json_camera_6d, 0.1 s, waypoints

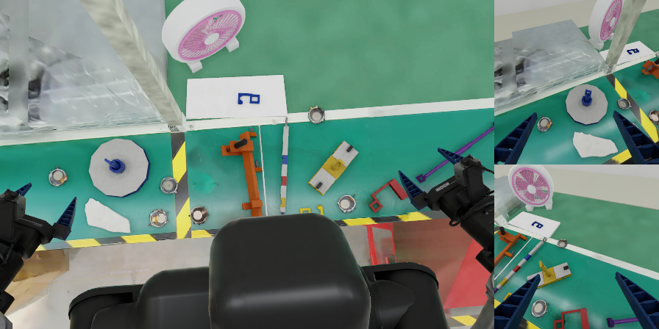R 385 0 915, -42 -61 68, 87 -48 11, 101. L -424 67 898, 24 -68 69, 96 29 -5, 101. Camera 1147, 0 -17 -99
{"right": {"position": [0.385, 0.000, 0.915], "rotation": [-0.257, -0.637, -0.727, 0.872, -0.477, 0.110], "gripper": 0.101}, "left": {"position": [-0.424, 0.067, 0.898], "rotation": [0.165, -0.671, -0.723, 0.957, 0.288, -0.049], "gripper": 0.101}}

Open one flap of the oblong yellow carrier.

{"right": {"position": [0.329, -0.020, 0.938], "rotation": [-0.344, -0.594, -0.727, 0.777, -0.615, 0.134], "gripper": 0.101}, "left": {"position": [-0.424, 0.067, 0.898], "rotation": [0.165, -0.671, -0.723, 0.957, 0.288, -0.049], "gripper": 0.101}}
